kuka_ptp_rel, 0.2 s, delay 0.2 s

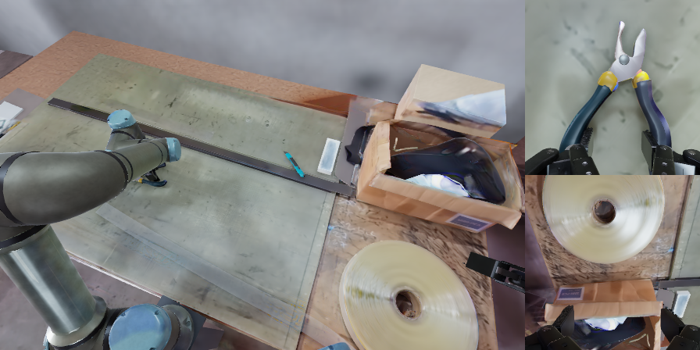R joints 44 -128 110 -95 -71 -41, 369 -332 433, 48 -1 -88, 0 100 -1, 88. L joints 118 -63 106 -133 -91 77, 449 654 17, 0 -1 -100, 75 66 -1, 54. Camera 106 10 905, 49 22 -84, 41 -91 0

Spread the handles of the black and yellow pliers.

L: GRIP(59.5)
